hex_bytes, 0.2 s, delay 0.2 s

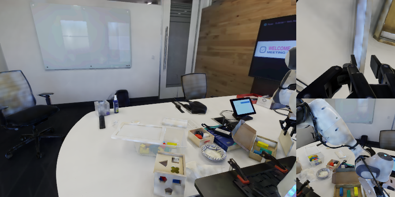R 973 557 841, 0 100 -2, -87 1 49, 29. Camera 670, 1 35 94, 100 -2 0

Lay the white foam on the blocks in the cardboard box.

8008008007EF7FF7FAAD5
